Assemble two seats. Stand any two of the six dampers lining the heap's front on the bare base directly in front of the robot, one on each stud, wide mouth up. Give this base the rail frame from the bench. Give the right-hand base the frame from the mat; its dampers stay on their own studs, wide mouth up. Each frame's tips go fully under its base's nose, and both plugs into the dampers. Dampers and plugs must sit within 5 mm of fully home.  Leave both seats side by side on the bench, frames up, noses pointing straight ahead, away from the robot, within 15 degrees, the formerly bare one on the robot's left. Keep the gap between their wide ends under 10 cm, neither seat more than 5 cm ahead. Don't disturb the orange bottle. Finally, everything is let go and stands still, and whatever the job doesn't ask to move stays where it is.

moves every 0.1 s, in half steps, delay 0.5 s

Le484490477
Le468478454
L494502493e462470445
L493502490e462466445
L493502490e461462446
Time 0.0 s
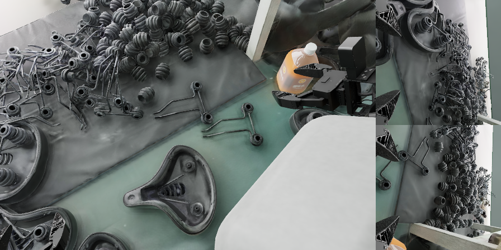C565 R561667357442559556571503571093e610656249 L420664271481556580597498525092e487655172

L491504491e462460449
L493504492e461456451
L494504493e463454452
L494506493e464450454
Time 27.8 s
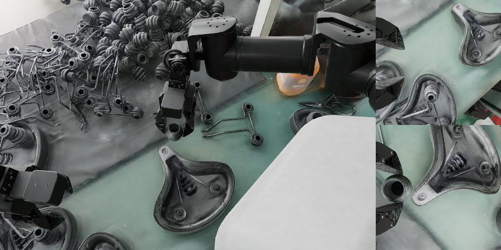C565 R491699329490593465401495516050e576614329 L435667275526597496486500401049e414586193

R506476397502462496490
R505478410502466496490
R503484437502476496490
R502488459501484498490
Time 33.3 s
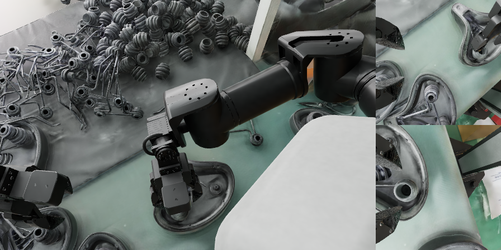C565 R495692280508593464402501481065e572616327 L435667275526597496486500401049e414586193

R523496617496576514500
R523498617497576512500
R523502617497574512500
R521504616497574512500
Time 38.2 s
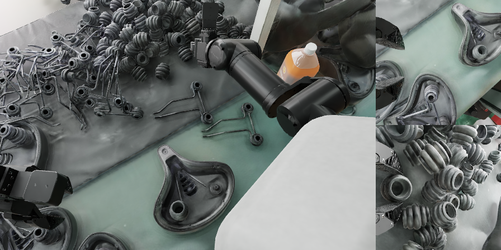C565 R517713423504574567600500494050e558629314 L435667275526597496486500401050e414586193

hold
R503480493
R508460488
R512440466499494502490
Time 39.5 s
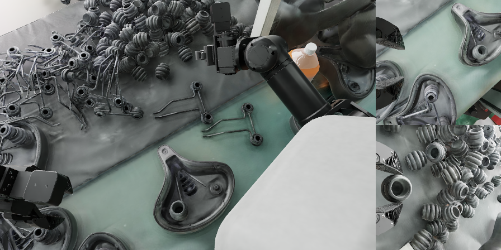C565 R518697399486577562598501520050e585646303 L435667275526597496486500401050e414586193

R502486359491446500490e585464507
R502486359494446499490e583452517
R502492358495446497490
R499494352492446498490
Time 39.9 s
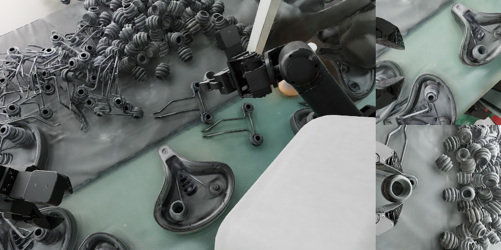C565 R517693370464581547582504556050e603648298 L435667275526597496486500401050e414586193

R500498354491446500490e547452522
R500502354491444500490e540448528
R504508369494448499490
R499504383496456500490
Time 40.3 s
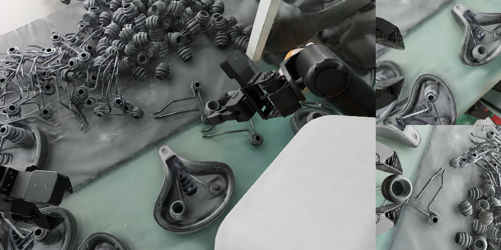C565 R517689341449582525555509583050e618641299 L435667275526597496486500401050e414586193

R499502416496468500490
R499502440497478501490e498484519
R500500476500490500490e502486514
R501500489
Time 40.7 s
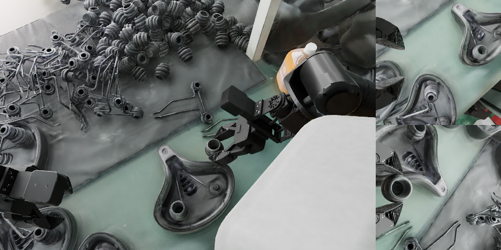C565 R516690312444583498519516597050e626633302 L435667275526597496486500401050e414586193

hold
hold
hold
hold
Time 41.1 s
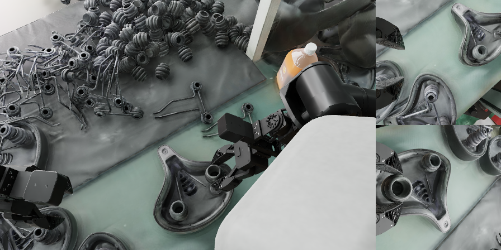C565 R516690296446583484499519598050e627631305 L435667275526597496486500401050e414586193

R503518495
R506534492504500502490
R511532485
R510526483
R504522491
R506524492
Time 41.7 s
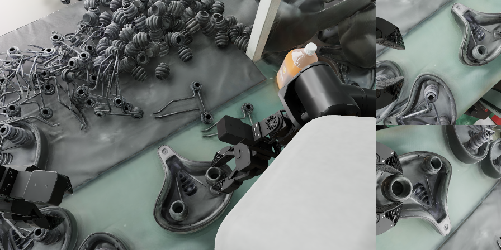C565 R516691296446583484498518598050e627630305 L435667275526597496486500401050e414586193

R505518494
R505514494
R504512495
R504514497
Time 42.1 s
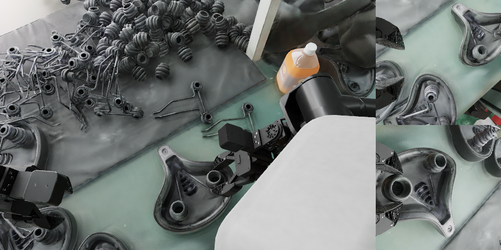C565 R517696294445582485498516599050e629630303 L435667275526597496486500401050e414586193

R504512497
R504512495
R503512495
R504510495
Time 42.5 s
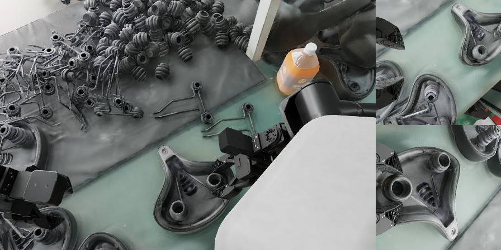C565 R517699293445582485498517599050e630630303 L435667275526597496486500401050e414586193

R502504496
hold
hold
hold
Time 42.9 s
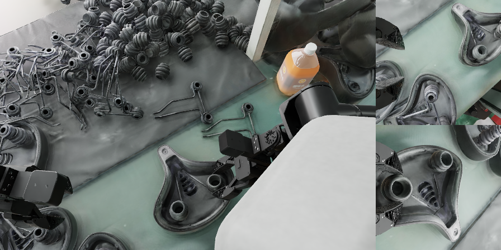C565 R518702293446583485498517599050e630630302 L435667275526597496486500401050e414586193

R501502498500500500517
R501500498500500500517
R506488501500500500514
R514476504500500500507
R525452518502498501508
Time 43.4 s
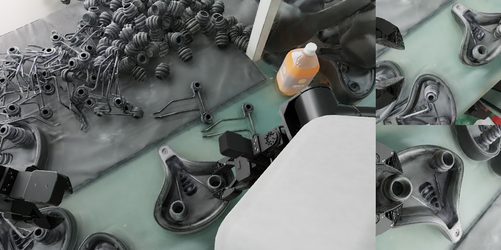C565 R518702293446582485498517599050e630630302 L435667275526597496486500401050e414586193

R532436526502498501507
R540456565507496499506
R546484596511492496500
R552504621513492495500
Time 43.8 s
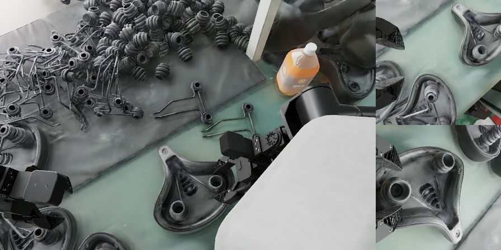C565 R519701292446582484498517598064e631629302 L435667275526597496486500401050e414586193

R554510626514492498500
R560526623513492495500
R559536620511492494500
R552542610511492496500
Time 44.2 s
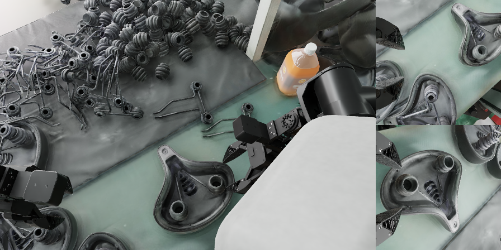C565 R526692300447583484495516599071e637619305 L435667275526597496486500401050e414586193

R550544605511492496500
R538534575506496496500e493520497
R524524553504498497500e493522497
R507510523
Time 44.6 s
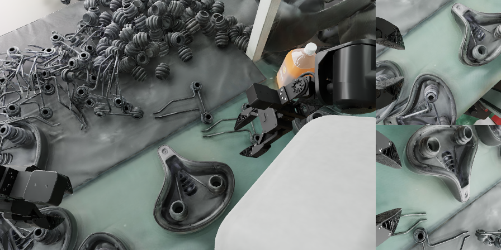C565 R536695325449585488488507599071e641608308 L435667275526597496486500401050e414586193

R504502511
R496498503
R496498503
hold
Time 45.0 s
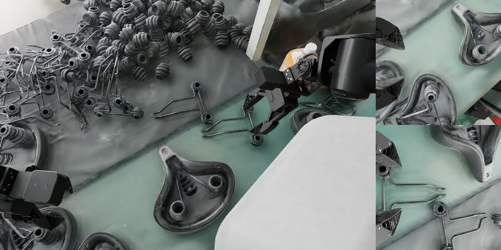C565 R545703343452587490482501598071e640609308 L435667275526597496486500401050e414586193

hold
hold
R490516498
R479534497
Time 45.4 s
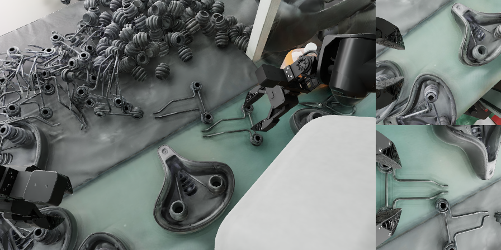C565 R545704345452587490482501598071e640611308 L435667275526597496486500401050e414586193

R473550492501500498500
R470556493
R475544493
R482530496
R490512502502500501460
R496502500499500502460
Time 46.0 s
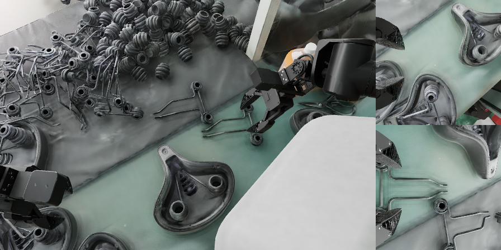C565 R543708345452587491482500598071e637615308 L435667275526597496486500401050e414586193

R501500503500500500460
R502500501500502500460
R502500501500502500460
R502500501500500500460
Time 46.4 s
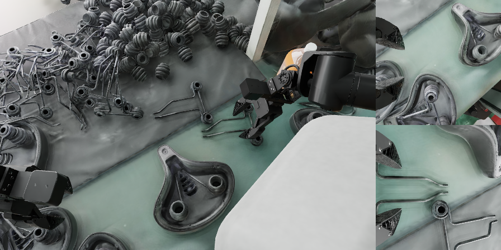C565 R538716344452588491482500598069e633622307 L435667275526597496486500401050e414586193

hold
hold
hold
hold
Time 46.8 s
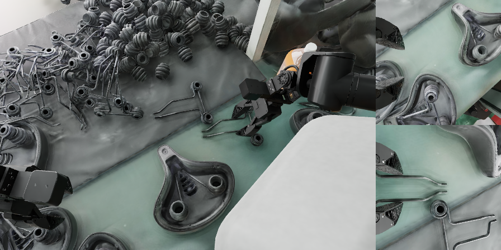C565 R538716344452587491482500598048e633622307 L435667275526597496486500401050e414586193

R500480500
R500462500
R494428499499502497490
R488404497497506496490
R466402488491514487490
R470440488491512487490
R446434475487516485490
R453432463478530468490
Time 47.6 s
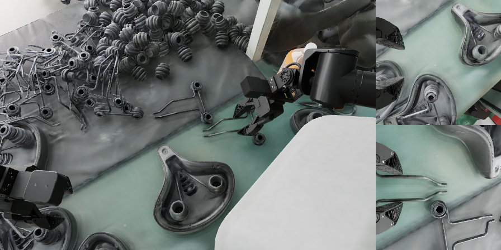C565 R539712343453588490483502599048e633620308 L435667275526597496486500401050e414586193

R426406455473534468490
R441434479485518480490e405406590
R461430475480530467490e391380588
R448408456474542457490e364362584
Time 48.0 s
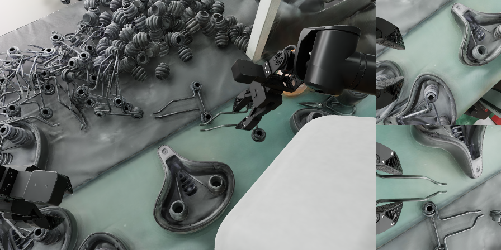C565 R536698340462592488494511599048e628618313 L435667275526597496486500401050e414586193

R438400434475554453490e376350572
R433392422479566450490e391346559
R439402408493580448490e426362545
R452420396503594446490e453388531
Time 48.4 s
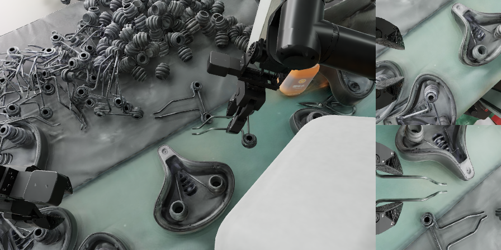C565 R527690332475595480512524596048e610615325 L435667275526597496486500401050e414586193

R476454372516602446490e472426518
R510492346525602446490e463470509
R541518332526590448490e440504505
R553530324527578455490e403528499
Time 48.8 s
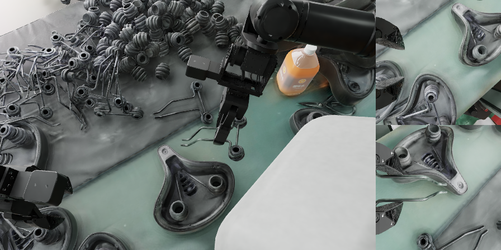C565 R518684321478594473522532592048e600606331 L435667275526597496486500401050e414586193

R557526344523562464490e393528497
R554520364520546472490e389522492
R546512402511528481490e419514493
R529504443502510490490e458506496
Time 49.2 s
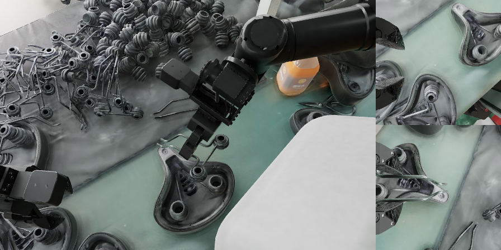C565 R502677309476597490558523578048e594598334 L435667275526597496486500401050e414586193

R509500485
hold
hold
hold
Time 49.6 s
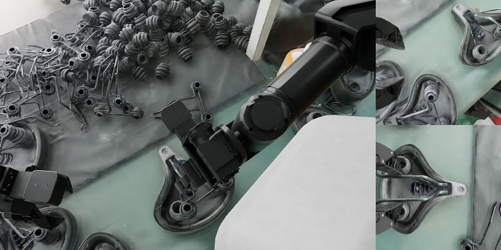C565 R506681290491599508583503556048e582601334 L435667275526597496486500401050e414586193

R492510512496498498490
R484522526493498497490
R478528538492500498490e497476505
R478530538494500499490e494474504
R487532533498502499490
R488532521
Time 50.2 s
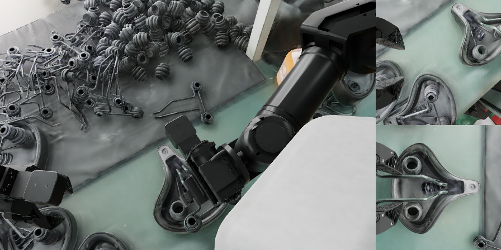C565 R508682285494600508583501555048e578601334 L435667275526597496486500401050e414586193

R491528514497500501490
R491522514496500503490
R492514516498502504490
R492510518498502504490
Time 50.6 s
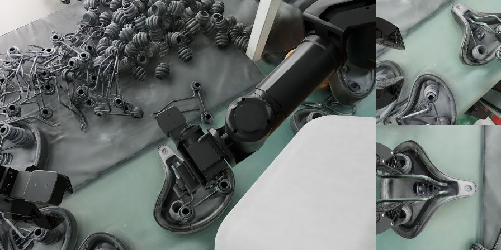C565 R504687291495600502583503555048e578598334 L435667275526597496486500401050e414586193

R492508516498500504490
R492508516500502504490
R496512509505502509490
R502518501508502511490
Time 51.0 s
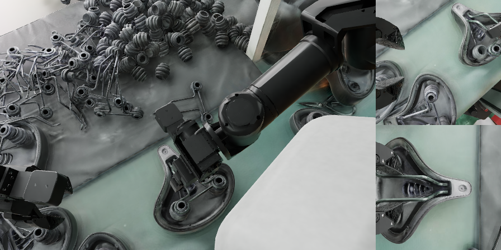C565 R502692295493600501583505555048e578599334 L435667275526597496486500401050e414586193

R503516488506502505490
R500510485504504500490
R499506488
R501508489506498496490
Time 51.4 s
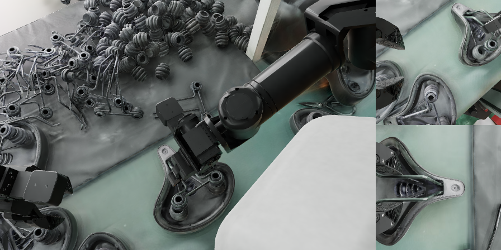C565 R499694299489599501584508554048e579600334 L435667275526597496486500401050e414586193

R500510496513496495490
R500512496513494495490
R501512498511492496490
R499508497505494498490
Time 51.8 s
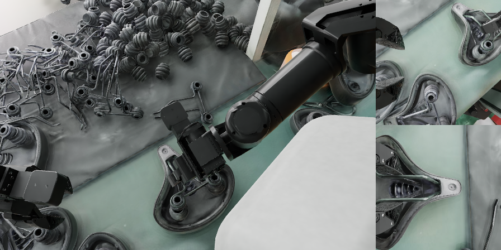C565 R499696298486599507585509552048e579602333 L435667275526597496486500401050e414586193

R498504499e487488500
Re490488502
hold
hold
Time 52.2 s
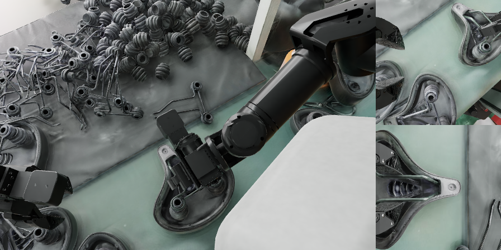C565 R499697298488598514584502555048e575603333 L435667275526597496486500401050e414586193

hold
hold
hold
hold
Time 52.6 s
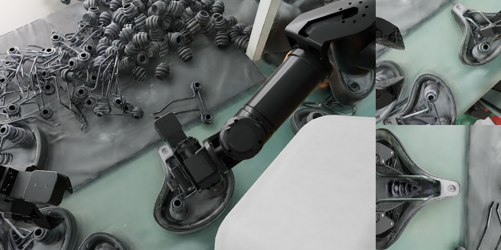C565 R499698298489598516583501556048e573601333 L435667275526597496486500401050e414586193

R503502499500500500515
R503502499500500500515
R504488495500500500513
R503470493500500500506
R511442492500498500506
R517420492499494502505e521448512
R552434507500476504500e568436516
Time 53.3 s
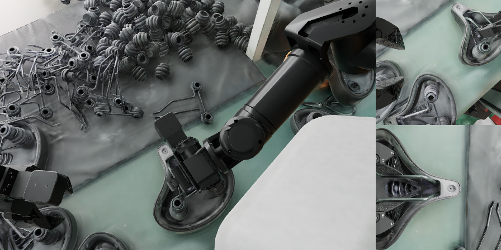C565 R499698298489598516583501556052e573601333 L435667275526597496486500401050e414586193

R585454522502460505500
R619476533503454504500
R629478536502448505500
R636486539502446505500
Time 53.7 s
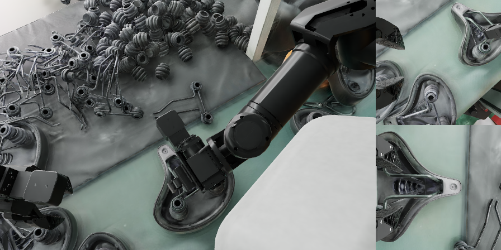C565 R501691297489598515582500557063e577597334 L435667275526597496486500401050e414586193

R633488542502448505500e674496429
R634494540502448505500e664516409
R627494539503448508500
R627496539504448506500
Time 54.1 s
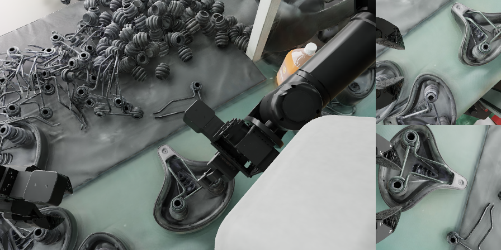C565 R520682300481598511561503579065e599586334 L435667275526597496486500401050e414586193

R631494541504446506500
R648496542502440505500e623510288
R685498544504428502500e608472272
R723502542504418495500e587444285
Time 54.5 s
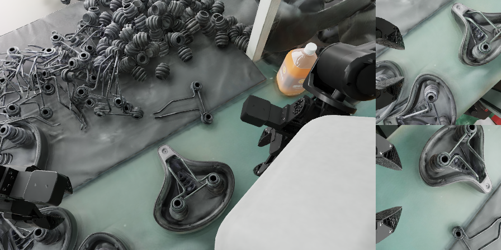C565 R551682308474597500517505598065e635585317 L435667275526597496486500401050e414586193

R734508523506424483500e562434324
R775524511506416472500e541426360
R731526493503436470500e519440412
R712530504502440477500e506456459
